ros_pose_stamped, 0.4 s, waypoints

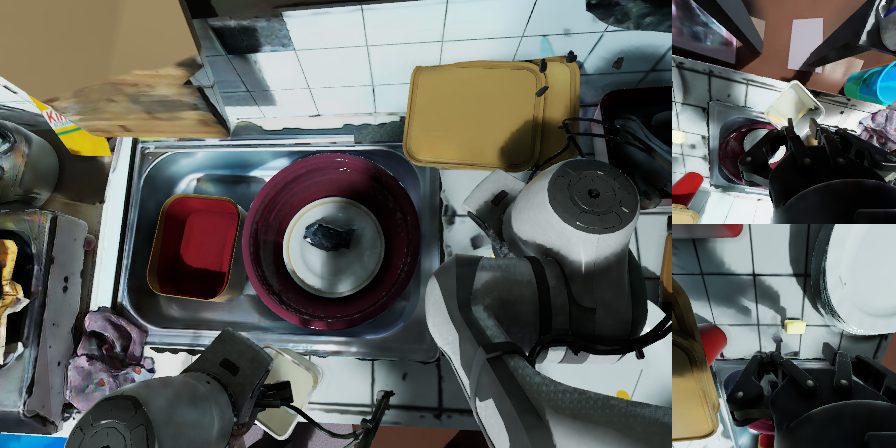R 477 -278 190, 0 1 -100, -100 0 0, 75. L 276 74 253, 0 0 -100, -22 98 0, 36. Camera 358 -130 916, 24 15 -96, 2 -99 -14
right_pose: {position: {x: 0.4768, y: -0.2776, z: 0.1899}, orientation: {x: -0.706, y: 0.708, z: 0.003, w: 0.005}}
right_gripper: {position: 0.0749}
left_pose: {position: {x: 0.2762, y: 0.0741, z: 0.2530}, orientation: {x: 0.109, y: -0.994, z: -0.001, w: 0.001}}
left_gripper: {position: 0.0358}

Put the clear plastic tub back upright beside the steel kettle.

right_pose: {position: {x: 0.4801, y: -0.2803, z: 0.1872}, orientation: {x: -0.707, y: 0.707, z: -0.001, w: 0.001}}
right_gripper: {position: 0.0755}
left_pose: {position: {x: 0.2776, y: 0.0725, z: 0.2532}, orientation: {x: 0.111, y: -0.994, z: -0.001, w: 0.003}}
left_gripper: {position: 0.0356}
